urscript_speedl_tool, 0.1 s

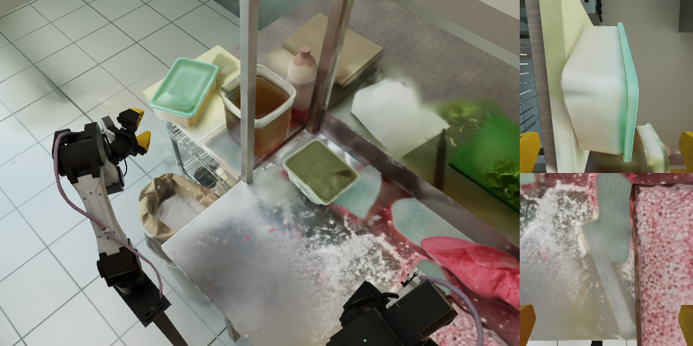R 227 739 179, 36 86 35, 70 0 -72, 94. L -347 966 808, 50 2 87, 4 -100 0, 93. Camera 1056, 0 84 55, 100 0 0

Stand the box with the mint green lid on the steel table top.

speedl(in_tool([0.000, 0.000, 0.000, 0.00, 0.00, 0.00]), a=5) # right
rq_move(0) # right
speedl(in_tool([0.003, 0.000, 0.000, 0.00, 0.00, 0.00]), a=5) # left
rq_move(1) # left
